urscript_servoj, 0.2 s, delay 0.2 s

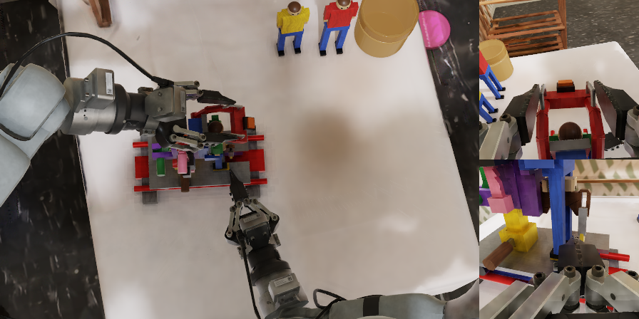R joints -52 66 -57 77 22 34 68, 392 -27 86, 98 9 -17, 9 -100 -1, 0. L joints 4 -48 51 -82 -43 -1 56, 430 -38 269, -15 -85 -51, -98 18 -1, 49. Camera 107 33 1359, 23 -6 -97, -25 -97 0
servoj([-0.9149, 1.1493, -0.9868, 1.3461, 0.3889, 0.5874, 1.1916]) # right
rq_move(255) # right
servoj([0.0634, -0.8401, 0.8977, -1.4381, -0.7488, -0.0214, 0.9689]) # left
rq_move(130) # left

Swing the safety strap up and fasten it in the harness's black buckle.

servoj([-0.0474, -0.9102, 0.9814, -1.5431, -0.6086, 0.2985, 0.8853]) # left
rq_move(243) # left
